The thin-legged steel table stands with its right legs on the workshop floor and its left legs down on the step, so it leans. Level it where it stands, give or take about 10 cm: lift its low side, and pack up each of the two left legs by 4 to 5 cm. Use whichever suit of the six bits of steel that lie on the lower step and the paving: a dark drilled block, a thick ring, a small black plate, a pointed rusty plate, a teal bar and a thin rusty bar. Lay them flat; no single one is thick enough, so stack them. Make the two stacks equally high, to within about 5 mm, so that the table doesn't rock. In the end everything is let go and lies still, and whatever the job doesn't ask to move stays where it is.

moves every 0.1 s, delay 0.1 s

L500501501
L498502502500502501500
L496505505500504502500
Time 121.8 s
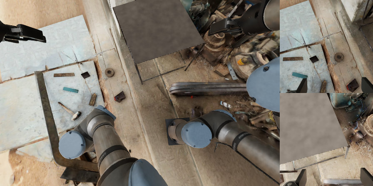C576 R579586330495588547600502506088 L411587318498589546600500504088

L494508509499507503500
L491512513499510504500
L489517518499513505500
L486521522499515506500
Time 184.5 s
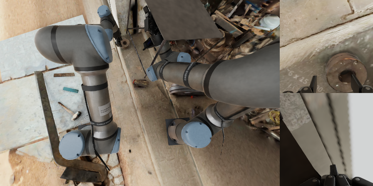C576 R510600379447436555444477420000 L468711413522597507501493600059

R501496501 L497496498
R501496501 L498498499
R501496501 L499498499
R501496501
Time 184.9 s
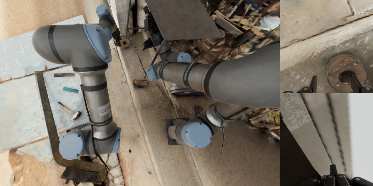C576 R510600379447436555444477420000 L467710413522597507501493600059

R502496501
R502496501
R502496501
R501496501 L494502499
R501496501 L477508497499501500500
R501496501 L451518493498501501500
R501496501 L420529486496502501500
R501496501 L389541476495503501500
R501496501 L405537477495503501500
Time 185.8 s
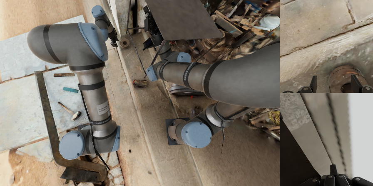C576 R510600379447436555444477420000 L457712412521598506502494600059

R502496501 L386544466494504500500
R502496501 L370550452493504498500
R502496501 L394542458494504498500
R501496501 L377548442493504496500
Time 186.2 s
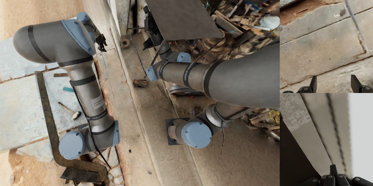C576 R510600379447436555444477420000 L429722405521598501505498600059

R501496501 L410536454495503497500
R501496501 L393543436495504495500
R501496501 L420534449496503496500
R501496501 L403541428496504494500
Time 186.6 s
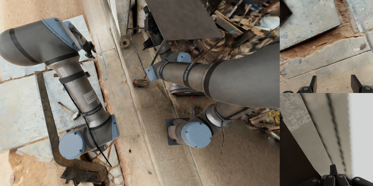C576 R510600379447436555444477420000 L404731393524597496508503600059

R501496501 L392547408495505492500
R502496501 L412539421496504493500
R502496501 L407543405497505491500
R501496501 L435531428498503493500
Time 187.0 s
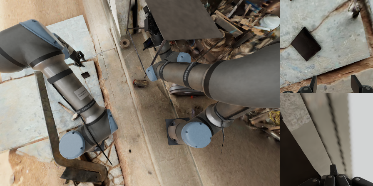C576 R510600379447436555444477420000 L380741375529595491512505599059

R501496501 L432534414499504491500
R501496501 L433536402499504489500
R501496501 L448529419500503491500
R501496501 L450530412501503489500
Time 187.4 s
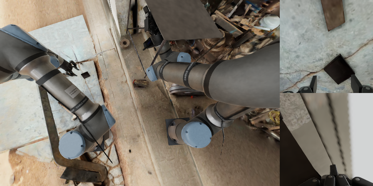C576 R510600379447436555444477420000 L363748355535593489516505599059

R501496501 L457528412502503489500
R502496501 L462527413502503489500
R502496501 L470524421502502490500
R502496501 L479519439502502492500
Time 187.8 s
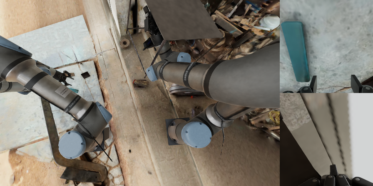C576 R510600379447436555444477420000 L351755335543590490518503598059

R501496501 L488513459501501495500
R501496501 L494508476501500497500
R501496501 L498505487
R501496501 L499503493
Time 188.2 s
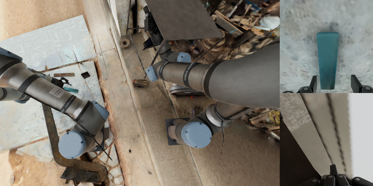C576 R510600379447436555444477420000 L347758323547588490519500598059

R501496501 L500503497
R501496501 L500503498
R502496501 L501502499
R502496501 L501502499
R501496501 L501502500
R501496501 L501502500
R501496501 L500502500
R501496501 L500502500
R501496501 L500502500
R501496501 L500502500
R502496501 L501502500
R502496501 L501502500
R502496501
R501496501
R501496501
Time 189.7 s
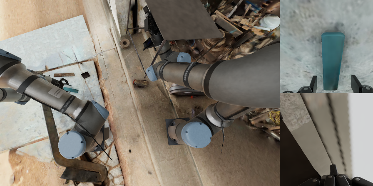C576 R510600379447436555444477420000 L347759322548587491519500598059

R501496501 L500502500
R501496501 L500502500
R501496501 L500503499
R501496501 L500503499500501500500
R501496501 L500503499
R502496501 L500503499
R502496501 L499503499
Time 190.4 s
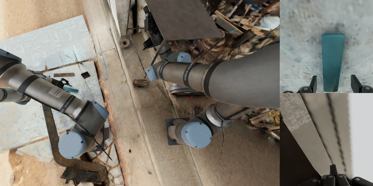C576 R510600379447436555444477420000 L347760322548587491519500598059

R502496501 L499504499
R501496501 L499504499
R501496501 L500503499
R501496501 L500503499
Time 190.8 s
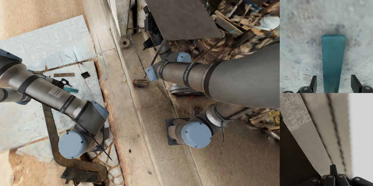C576 R510600379447436555444477420000 L347760322548587490520500598059

R501496501 L500503499500501500500
R501496501 L500504499
R501496501 L499504499
R501496501 L499503499
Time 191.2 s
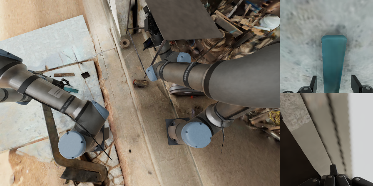C576 R510600379447436555444477420000 L347761321548587490520500598059

R502496501 L499503499
R502496501 L499503499
R502496501 L499504499
R501496501 L500504499
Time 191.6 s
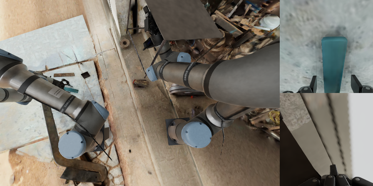C576 R510600379447436555444477420000 L347762321548587490520500598059

R501496501 L500504499
R501496501 L500503499
R501496501
R501496501
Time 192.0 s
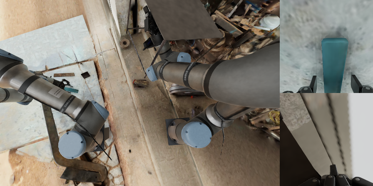C576 R510600379447436555444477420000 L347763321548587490520500598059

R501496501
R501496501
R501496501
R502496501
R502496501
R502496501 L499499500500501500460
R501496501 L500499500500501500460
R501496501 L500499500500500500460
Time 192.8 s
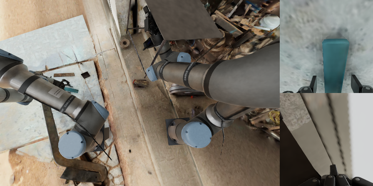C576 R510600379447436555444477420000 L347763321548587490521500598059

R501496501 L500498500
R501496501 L500498501500500500460
R501496501 L500498500500500500468
R501496501 L500495500500500500468
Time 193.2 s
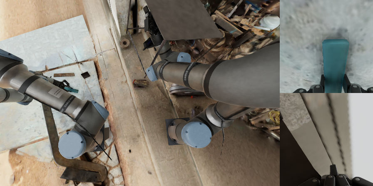C576 R510600379447436555444477420000 L347763321548587490521500598032

R501496501 L500491501500500500468
R502496501 L501480501
R502496501 L502470502
R502496501 L515457512500497500490
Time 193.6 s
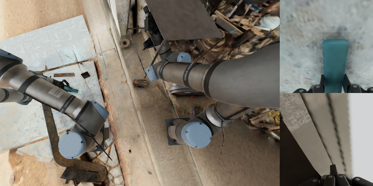C576 R510600379447436555444477420000 L347761321548587490521500598032

R501496501 L528447522500494500490
R501496501 L542441534500491500490
R501496501 L552438542500489500490
R501496501 L543452534500491500490
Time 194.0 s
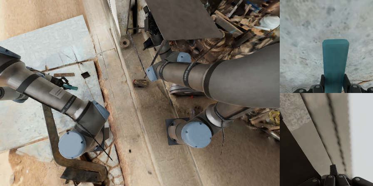C576 R510600379447436555444477420000 L352750325548587491517500599032

R501496501 L547452537500491500490
R501496501 L549450538500490500490
R501496501 L555446543500489500490
R502496501 L545456535500491500490
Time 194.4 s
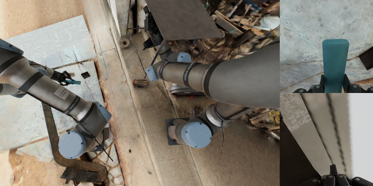C576 R510600379447436555444477420000 L363739334548587495509500600032

R502496501 L548453537500491500490
R501496501 L550451538500490499490
R501496501 L555446543500489499490
R501496501 L545456534500491499490
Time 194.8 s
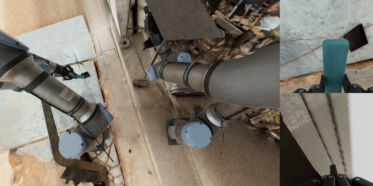C576 R510600379447436555444477420000 L375727343548588499501501600032

R501496501 L547453537500491500490
R501496501 L550451538500490500490
R501496501 L555446543500489500490
R501496501 L545456534500491500490
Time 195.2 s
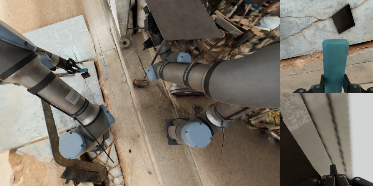C576 R510600379447436555444477420000 L386716352548587503493501600032

R502496501 L548454536500491500490
R502496501 L535466526500493500490
R501496501 L525476518501495500490
R501496501 L516485511
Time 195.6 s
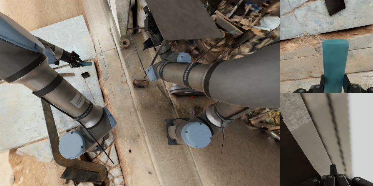C576 R510600379447436555444477420000 L396706360548588506485501599032

R501496501 L509492506
R501496501 L505495503
R501496501 L503497502
R501496501 L502497501
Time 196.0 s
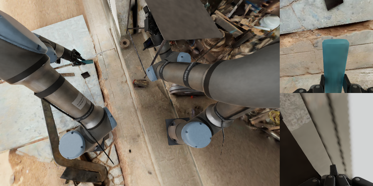C576 R510600379447436555444477420000 L399704362548588508483500599032

R501496501 L502498501
R502496501 L501498501
R502496501 L503499504
R501496501 L508500514499499501490
R501496501 L516503529499497502490
R501496501 L527507548499494503490
R501496501 L540510565498492504490
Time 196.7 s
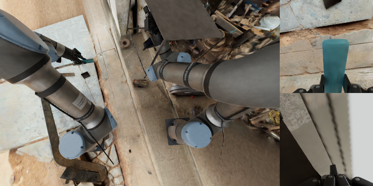C576 R510600379447436555444477420000 L401704365547588508482500598032

R501496501 L555513580499490504490
R501496501 L572515592499488503490
R501496501 L589516598500486503490
R502496501 L574512577500489502490
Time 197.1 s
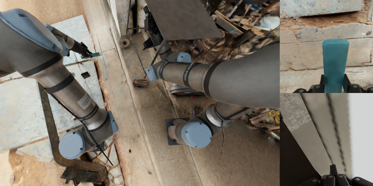C576 R510600379447436555444477420000 L414707386543590511473501596032

R502496501 L586513576501489501490
R501496501 L597513574502488500490
R501496501 L612513575502488498490
R501496501 L592510558502490498490
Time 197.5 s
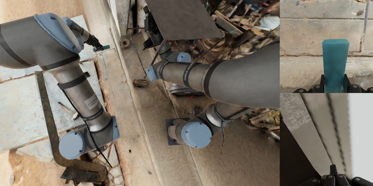C576 R510600379447436555444477420000 L432710402541590515465500594032

R501496501 L598510553502490497490
R501496501 L598509546502491496490
R501496501 L599509541501491496490
R501496501 L592507534501492496490
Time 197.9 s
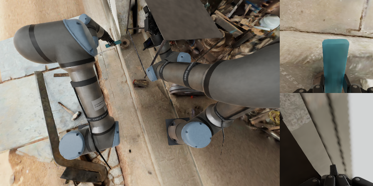C576 R510600379447436555444477420000 L456713416541589520457499590032

R502496501 L573505525501494496490
R502496501 L550503516501496497490
R501496501 L530502509501498498490
R501496501 L516501504
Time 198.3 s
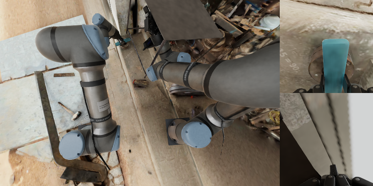C576 R510600379447436555444477420000 L474714422542588523452500588032

R501496501 L509500502
R501496501 L505500501
R501496501 L503499500
R501496501 L503499500
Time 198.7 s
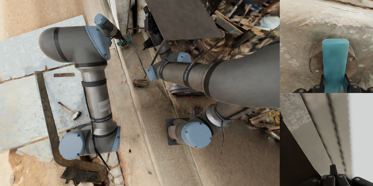C576 R510600379447436555444477420000 L476715423542588523452500588032

R501496501 L502499500
R502496501 L502499500
R502496501 L501502500
R501496501 L501505499
R501496501 L501507499
R501496501 L501508499
R501496501 L500507499
R501496501 L500506500
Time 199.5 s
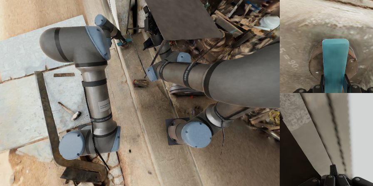C576 R510600379447436555444477420000 L476716423542587524452500588032

R501496501 L500504500500500500528
R501496501 L500503500500500500528
R501496501 L500501500500500500528
R502496501 L500500500500500500528
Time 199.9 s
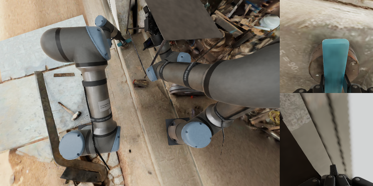C576 R510600379447436555444477420000 L476717423543587523452500588036

R502496501 L497493498500500500520
R502496501 L494486496
R501496501 L480475491500500500509
R501496501 L467464487500500500509
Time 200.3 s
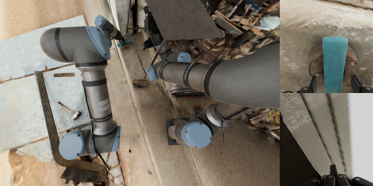C576 R510600379447436555444477420000 L476716422542587523452500588060

R501496501 L456457484500500500518
R501496501 L448453481500500500518
R501496501 L443450480500500500520
R501496501 L441449478500500500519
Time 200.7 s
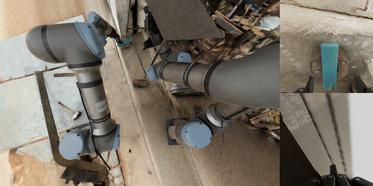C576 R510600379447436555444477420000 L466707419542587523452500588073

R501496501 L454461483500500500510
R501496501 L469473488500500500509
R502496501 L482484493
R502496501 L491491496
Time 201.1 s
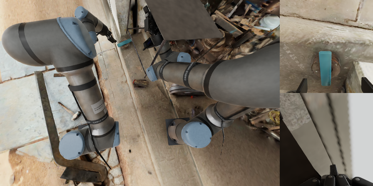C576 R510600379447436555444477420000 L455698415542588524452500588087

R501496501 L496495498
R501496501 L499497498
R501496501 L500498499
R501496501
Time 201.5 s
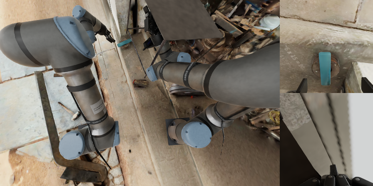C576 R510600379447436555444477420000 L453696415542588524452500588087

R501496501
R501496501
R497500499501500500500
R493504497502500498500
R488508496503500497500
R488508496503500497500
R486510495503500497500
R486510495503501497500
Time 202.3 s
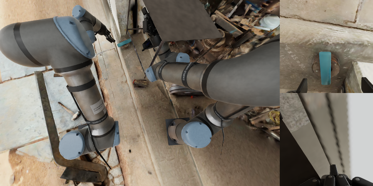C576 R508602378446436555444479420000 L453696415542587524452500588087

R485512495503501496500
R487510495503501497500
R487510495503500496500
R486511495502500496500
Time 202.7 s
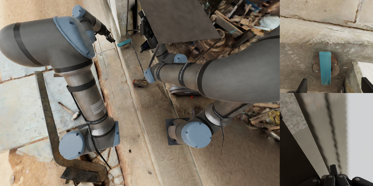C576 R504605377444437554443483420000 L453696415542587524452500588087

R485512495502500496500
R487511495502500497500
R486511495502500497500
R486512495502500497500
